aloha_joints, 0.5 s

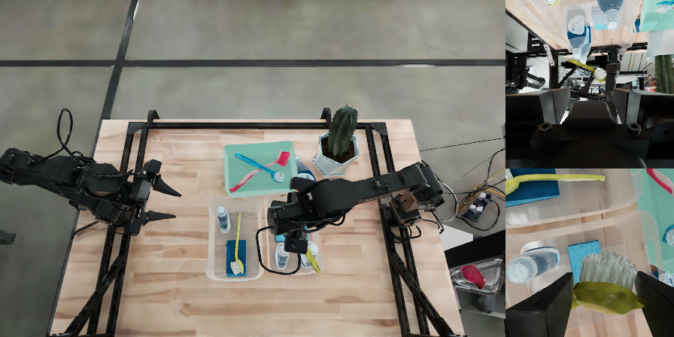R joints 16 108 109 -82 14 21, -59 -82 228, 20 23 -95, 97 -14 17, 41. L joints -16 40 50 -40 -8 -2, -49 212 294, -12 -88 -47, 99 -15 3, 49. Camera -297 13 1043, 42 0 -91, 0 -100 0
[-0.284, 0.698, 0.869, -0.705, -0.137, -0.041, 0.62, 0.275, 1.877, 1.902, -1.436, 0.248, 0.367, 0.51]

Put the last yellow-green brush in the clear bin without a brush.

[-0.284, 0.698, 0.869, -0.705, -0.137, -0.041, 0.63, 0.237, 1.875, 1.865, -1.428, 0.232, 0.445, 0.00]
